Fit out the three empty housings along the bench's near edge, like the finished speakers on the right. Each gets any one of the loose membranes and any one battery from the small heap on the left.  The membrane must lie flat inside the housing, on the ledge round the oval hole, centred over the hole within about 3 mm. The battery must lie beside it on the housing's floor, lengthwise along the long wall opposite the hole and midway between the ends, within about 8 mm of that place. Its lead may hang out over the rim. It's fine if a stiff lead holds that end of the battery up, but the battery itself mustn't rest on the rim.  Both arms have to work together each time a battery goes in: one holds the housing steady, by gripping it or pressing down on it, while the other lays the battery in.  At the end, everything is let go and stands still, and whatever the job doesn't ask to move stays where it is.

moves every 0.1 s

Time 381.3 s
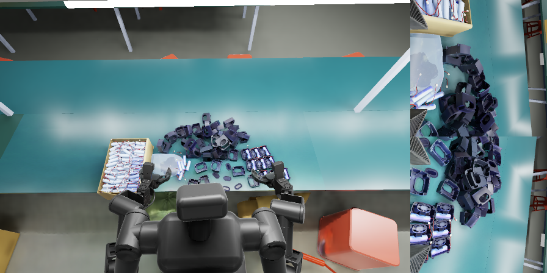C559 R574773371473556579595501531108e576762247 L438773370509557582599503487108e416764250

R496506498499493496460
R492512496497486493460
R492518494496484492460
R492517494496484491460
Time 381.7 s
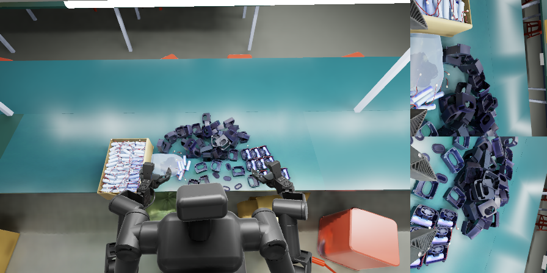C559 R571776370465560571587493549067e585757246 L438773370509557582599503487108e416764250

R491518493496484491470
R491517494496483491480
R492518493496483491491
R492517494496484491500
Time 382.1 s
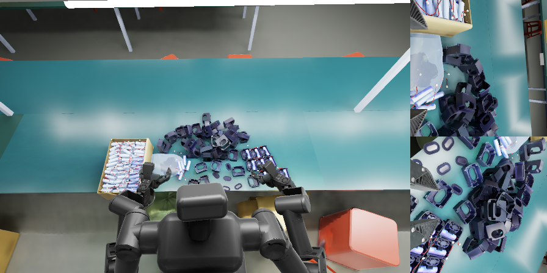C559 R567782368457569559572486568044e598750247 L438773370509557582599503487108e416764250

R491518493496484492500
R491517494496483492500
R492518494496484491500
R492516495497484491500
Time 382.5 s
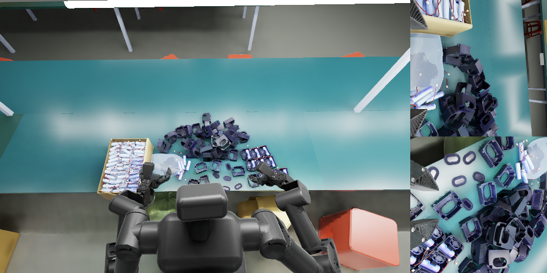C559 R564789366454577545552482584044e608743253 L438773370509557582599503487108e416764250

R490515494497483492500
R492516495497483491500
R492516495497484491500
R492515495496484492500
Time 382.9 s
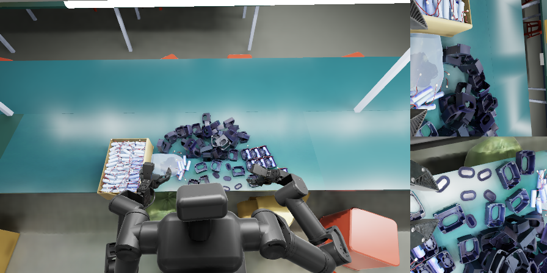C559 R560795363455584530528481594044e615736262 L438773370509557582599503487108e416764250

R491515495496483492500e516480531
R492514497497483491500
R492514496497483491500
R492514496497484491500
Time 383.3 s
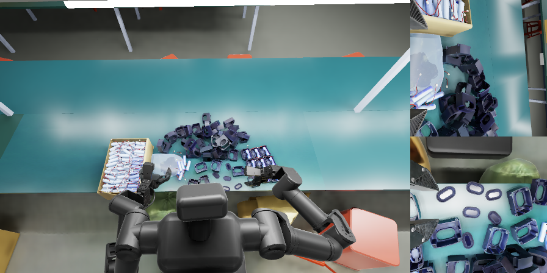C559 R556801361460590515502484599044e620730274 L438773370509557582599503487108e416764250

R492514497497484491500
R491514497498483492500
R491513498498483492500
R491513497497484492500
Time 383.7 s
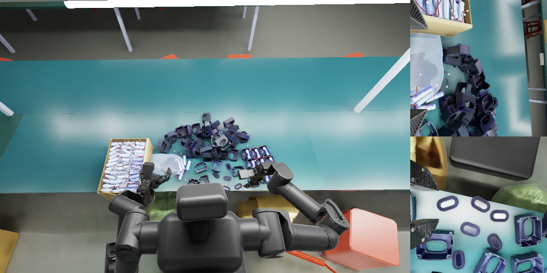C559 R554807359470595502476490597044e619731284 L438773370509557582599503487108e416764250

R490512498498486493500
R491510499498488495500
R492508499498490496500
R496504501499494497500
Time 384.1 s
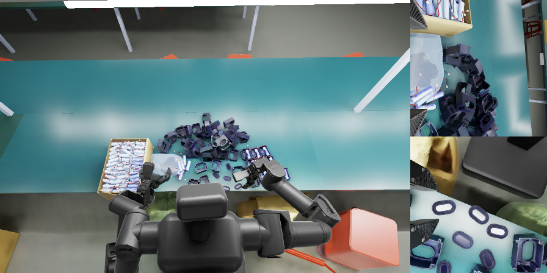C559 R551811358478597495460496592044e615735290 L438773370509557582599503487108e416764250

R496504500499495498500
R496505499499495498500
R495505498499494498500
R496505498499494497500
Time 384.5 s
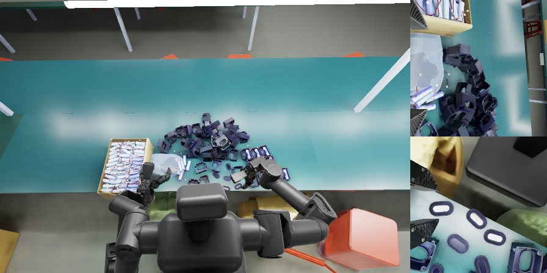C559 R550813358482598492453499588044e613737292 L438773370509557582599503487108e416764250

R496505499499494497500
R496504499499495498500
R498502500
hold
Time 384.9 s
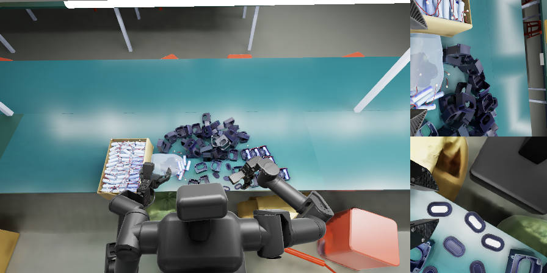C559 R549814358485598490449501586044e612738294 L438773370509557582599503487108e416764250

hold
hold
R498510500
R498520501
R498527500
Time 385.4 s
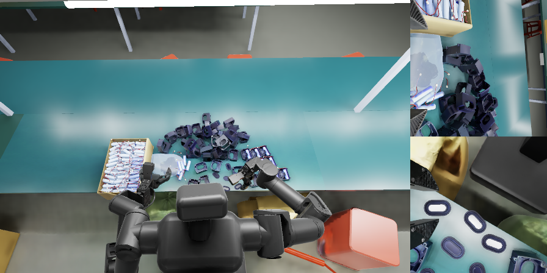C559 R549819358485598491448500586043e610740294 L438773370509557582599503487108e416764250

R499530500
R499525498
R499519497
R500512499
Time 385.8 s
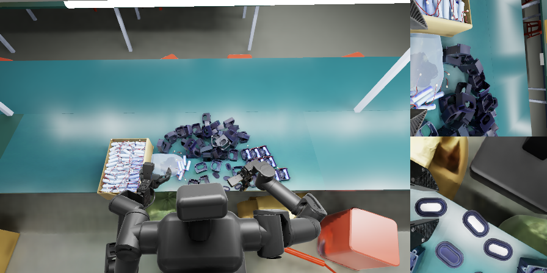C559 R548828358485598491448501586043e608743294 L438773370509557582599503487108e416764250

R500507498
R500503499500499500494
R499502499500499500494
R500501499500500500489
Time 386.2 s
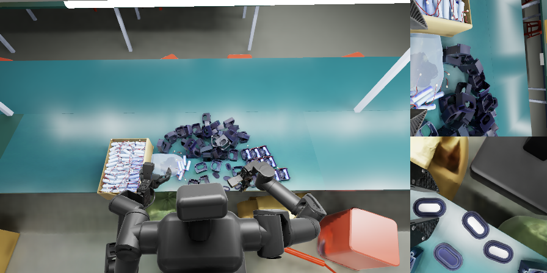C559 R548829358485598490448501585039e607743295 L438773370509557582599503487108e416764250

R500501499500500500489
R500502499500500500490
R500502499500500500494
R500502499
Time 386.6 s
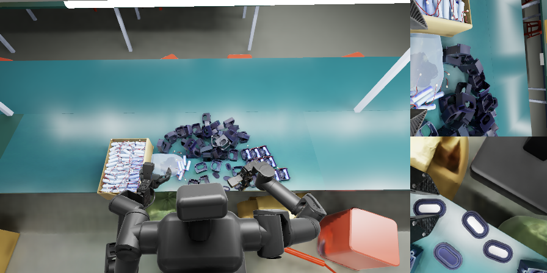C559 R548829358485598490448500585031e608743295 L438773370509557582599503487108e416764250

R500503499
R500503499
R500503499
R500501499
R500499499
R501485499
R501471499
R509472504501496500500
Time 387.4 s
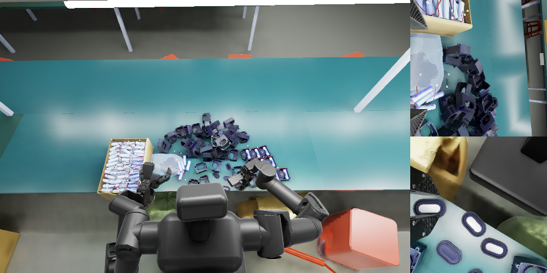C559 R548822358485598490446501584031e609741295 L438773370509557582599503487108e416764250

R515479506501491500500
R516488506500486500500
R512493506501483500500
R511497505501483499500
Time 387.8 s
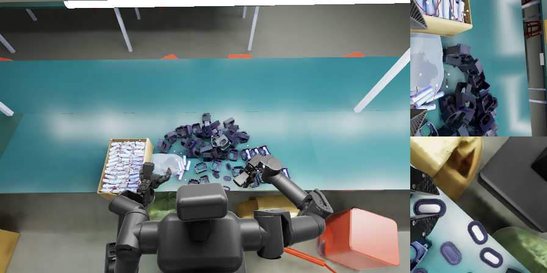C559 R553817359487598487429500571031e611737298 L438773370509557582599503487108e416764250

R512497504500483499500
R512497505500483500500
R511497506500482500500
R511498506500482500500
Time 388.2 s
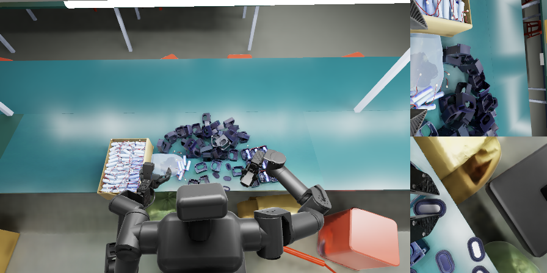C559 R558817360492598484413500549030e610735303 L438773370509557582599503487108e416764250

R511498506500483500500
R512498506500483500500e496492518
R511498506501482500500e495491518
R511498506501482499500
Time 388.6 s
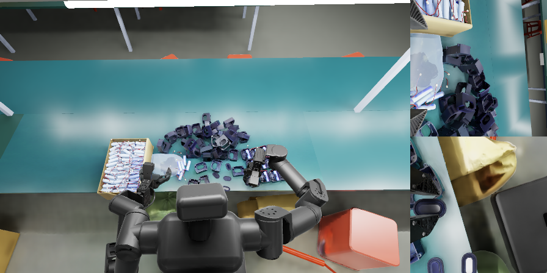C559 R563816361496598483403500524030e608733310 L438773370509557582599503487108e416764250

R509498505500483500500
R508499505500483500500
R509499506500482500500
R507499505500482500500
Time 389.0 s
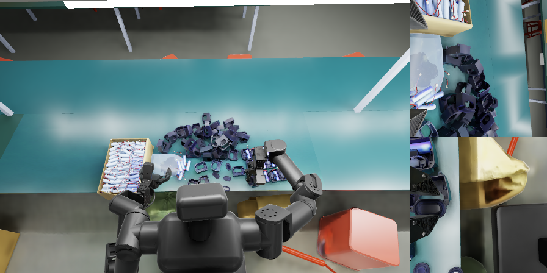C559 R567816363501598482400501497030e603732316 L438773370509557582599503487108e416764250

R507499505501483500500
R505501504500490500500
R504502503500496500500e499492507
R504502502e502491505
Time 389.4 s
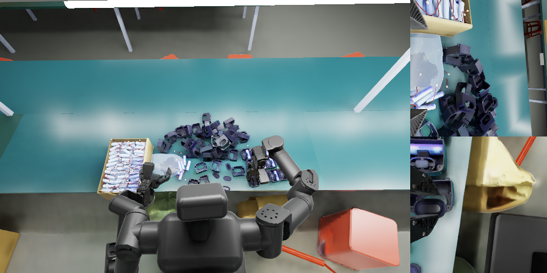C559 R568817364503598482401500484030e601731320 L438773370509557582599503487108e416764250

R508501503
R507502502500499500500
R505502501
R501500502
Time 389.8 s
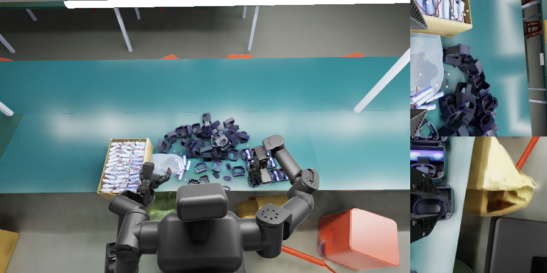C559 R571818364504598482401501483030e601730321 L438773370509557582599503487108e416764250

Re502494502
Re502494502
R502499501
hold
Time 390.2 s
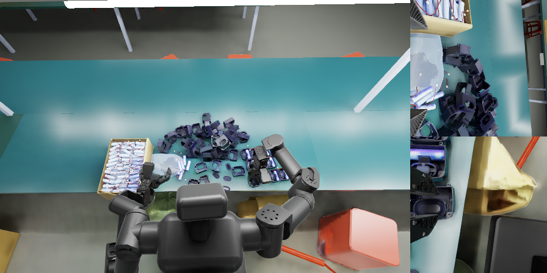C559 R571817364504598482401500483030e601729322 L438773370509557582599503487108e416764250

hold
hold
hold
R500503501
R499505501
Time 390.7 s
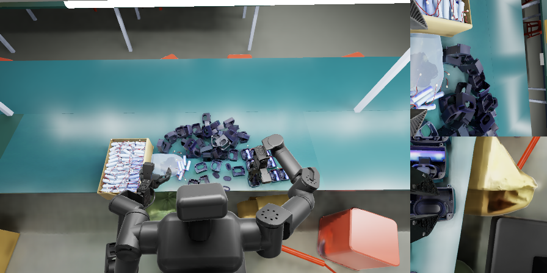C559 R571818365504598483401501483030e601729322 L438773370509557582599503487108e416764250

R498506501
R498506501
R498506501e499494505
R498505501e501491505
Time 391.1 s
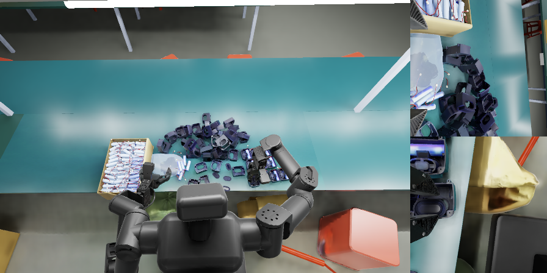C559 R570821365503598482401500483030e600729323 L438773370509557582599503487108e416764250

R503501501
hold
hold
hold
hold
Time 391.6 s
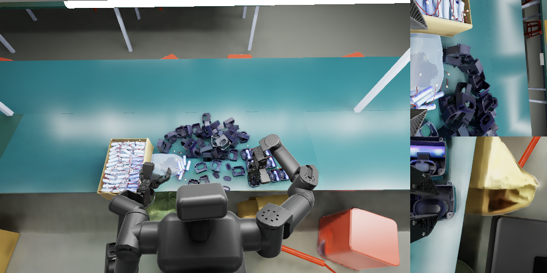C559 R570821365503598483401500483030e600728323 L438773370509557582599503487108e416764250

R500500501500500500530
R500500500500500500530
R500500500500500500522
R500500500500500500508
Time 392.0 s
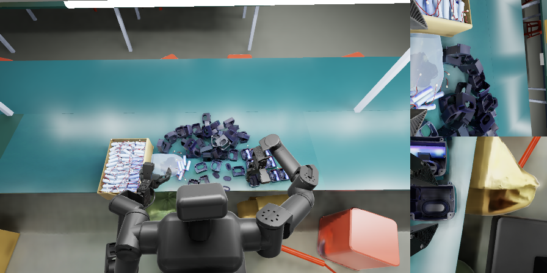C559 R570821365503598483401500483058e600727323 L438773370509557582599503487108e416764250

hold
hold
hold
hold
R491493506500499500483
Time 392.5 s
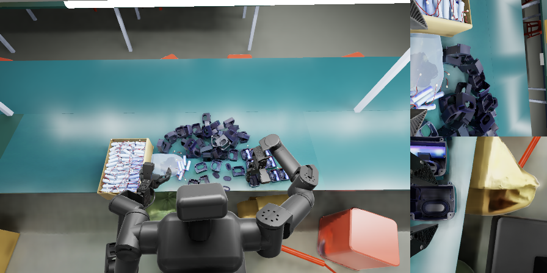C559 R570820365504598482401501483057e600727324 L438773370509557582599503487108e416764250

R483486512500498500483
R474487519500497500487
R471493521500497500495
R470495521
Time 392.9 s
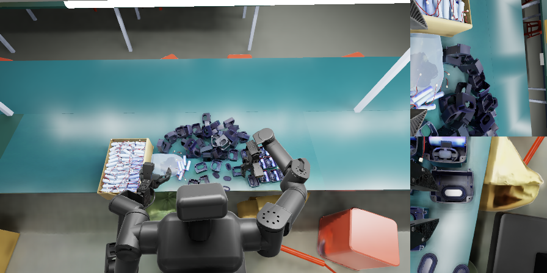C559 R560816372504598482402500480043e592726331 L438773370509557582599503487108e416764250

R471496521501498500500e472489522
R471496522e469487523
R473495523501497499500
R474496520
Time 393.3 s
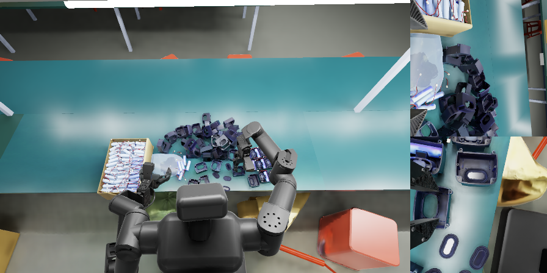C559 R549815381505598483403501478043e579723339 L438773370509557582599503487108e416764250

R475496517500498500500
R480497514
R483496512
R488497508e480486509
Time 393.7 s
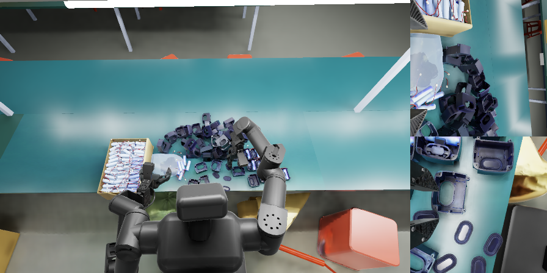C559 R541815386504598483403500477043e567720344 L438773370509557582599503487108e416764250

R490498507500499500500e483486507
R498498508501498498500
R495498506
R495499504
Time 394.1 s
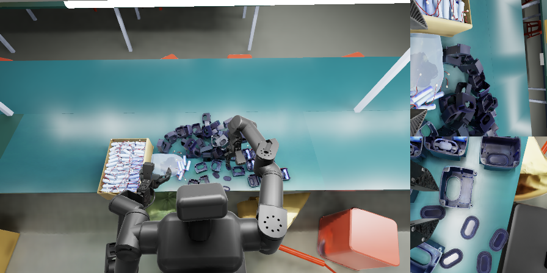C559 R539814388505598483403500476043e561716347 L438773370509557582599503487108e416764250

R494499503
R494498504
R494498504500499500500e482492503
R495498503
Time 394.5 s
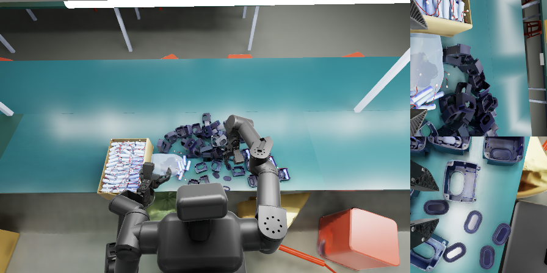C559 R536814389504598483403499475043e556715347 L438773370509557582599503487108e416764250

R501499503
hold
hold
hold
R498501502506498501500
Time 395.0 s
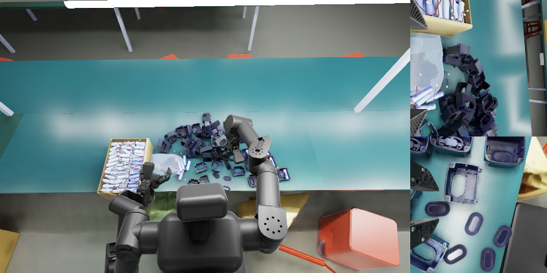C559 R536814391506599485403502474043e558715347 L438773370509557582599503487108e416764250

R497502504512497503500
R499509499510498506500
R496515498508498505500
R496525498504499502500
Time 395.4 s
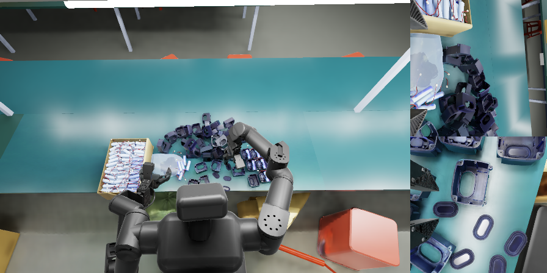C559 R536818393501600500404501472043e575719343 L438773370509557582599503487108e416764250

R498532497
R499529497
R500522497
R500513498
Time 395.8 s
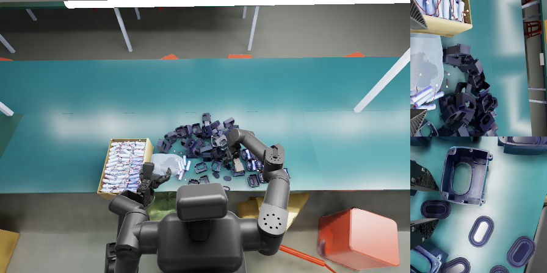C559 R536828392501600500404501472043e572723342 L438773370509557582599503487108e416764250

R499508498
R500504498500500500494
R500502498500500500494
R500501498500500500489
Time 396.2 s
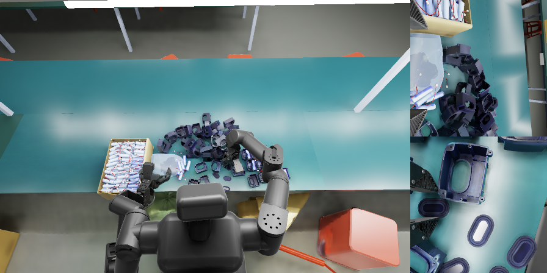C559 R535829392501600500404501471038e571723342 L438773370509557582599503487108e416764250

R501501499500500500489
R502501499499500500492
R503502499
R503502499
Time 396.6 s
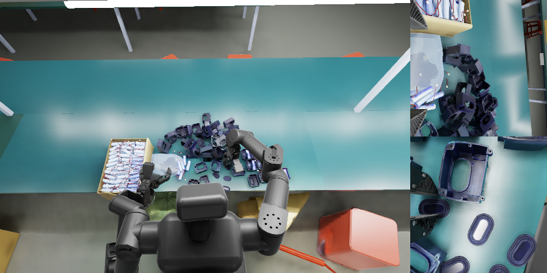C559 R535829392500600500404500472030e571723342 L438773370509557582599503487108e416764250

R502502499
R502502499
R502500499
R502498499
R501483499
R499469498
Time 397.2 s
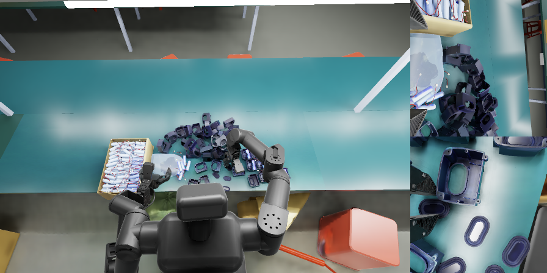C559 R536826391502600499404502472030e573723342 L438773370509557582599503487108e416764250

R485470495
R474479487
R469485481
R469491479
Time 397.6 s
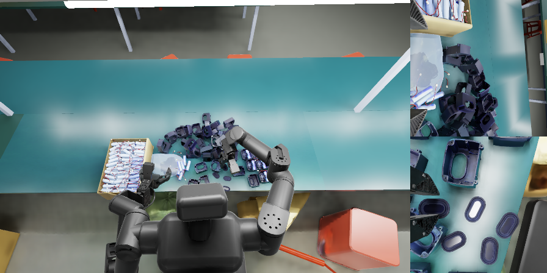C559 R528817386502600500404502472030e577722341 L438773370509557582599503487108e416764250

R468495479
R467497477
R478498485
R477498485
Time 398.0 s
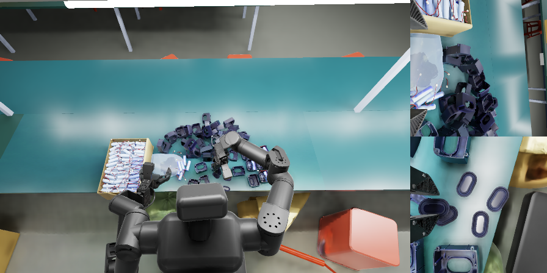C559 R518817379502600500404502472030e577725340 L438773370509557582599503487108e416764250

R472497482
R464496477
R476497484
R479498486
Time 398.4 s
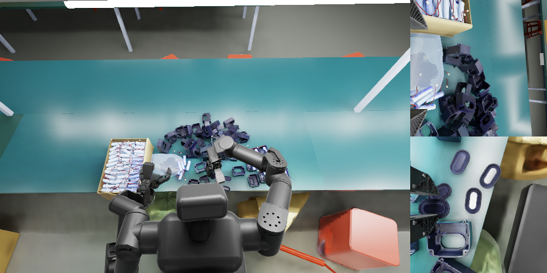C559 R509816372502600500404502472030e575727339 L438773370509557582599503487108e416764250

R478498486
R475498483
R481499486
R484499489500498501500
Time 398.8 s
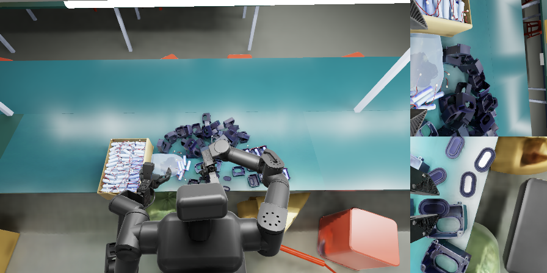C559 R502816367502600500404502472030e573729339 L438773370509557582599503487108e416764250

R489499493
R491500495
R492502495
R491502494
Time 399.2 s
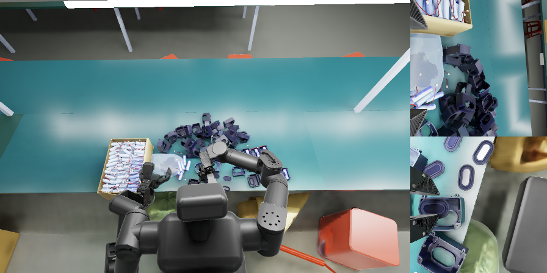C559 R499817365501600500404501471030e572730339 L438773370509557582599503487108e416764250

R492502495
R492501495
R492501495
R492501495
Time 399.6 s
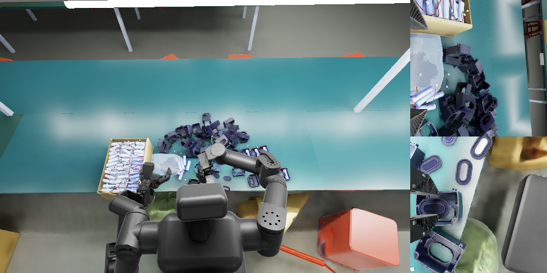C559 R497818364501600500404501471030e571731339 L438773370509557582599503487108e416764250

R494500497
R496500498
R497499499
R497499499
R496499499
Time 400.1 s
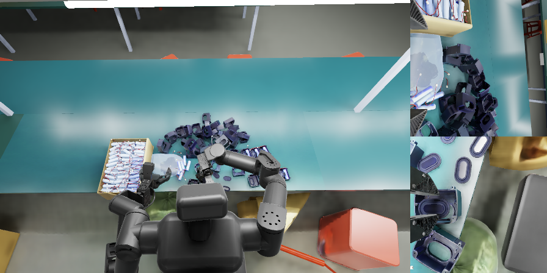C559 R496818364501600500404501471030e570731339 L438773370509557582599503487108e416764250

R496499499
R498499499
hold
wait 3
R499502501
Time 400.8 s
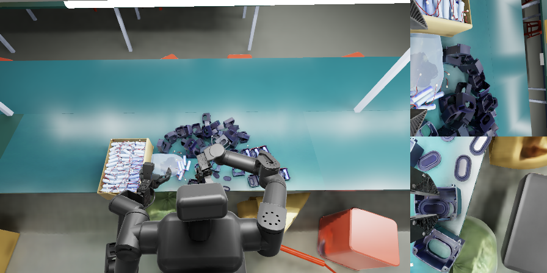C559 R496818363501600500404501470030e570731339 L438773370509557582599503487108e416764250

R498504502
R498506502
R498506501
R498506500
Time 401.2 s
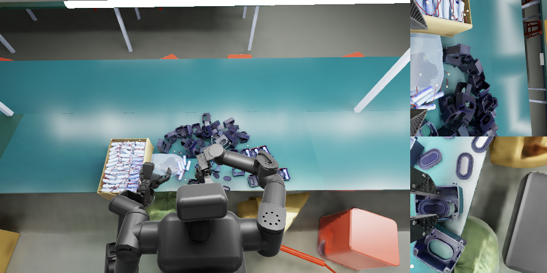C559 R495820364501600500404501471030e569732339 L438773370509557582599503487108e416764250

R499504499
R499502499
hold
hold
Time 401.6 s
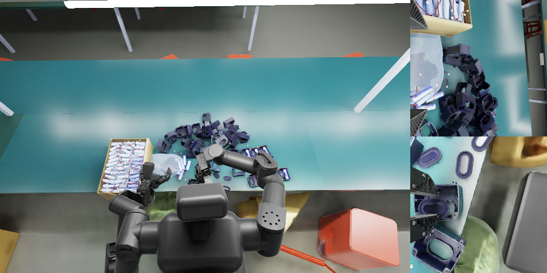C559 R495820364501600500404501471030e568732339 L438773370509557582599503487108e416764250

hold
hold
R500501499500500500530
R500501499500500500530
R500500499500500500522
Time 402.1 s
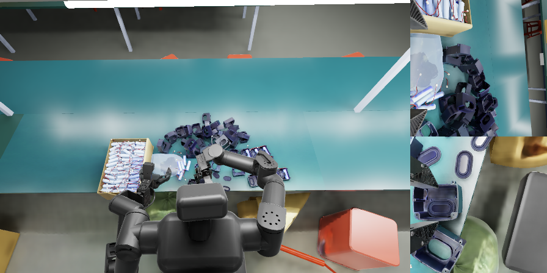C559 R495820364501600500404501470054e568732339 L438773370509557582599503487108e416764250

R500500500500500500508
hold
hold
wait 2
R502496500499508500500
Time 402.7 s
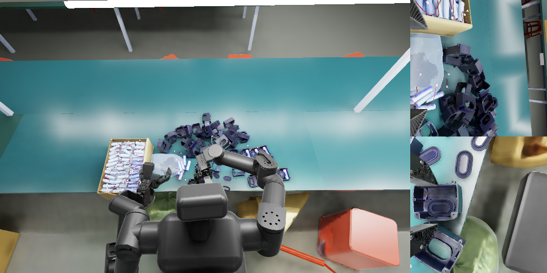C559 R495820364501600500404501473059e569732338 L438773370509557582599503487108e416764250

R504491499498516501500
R508491498498519502483
R511493497498519502483
R510496497498519501487
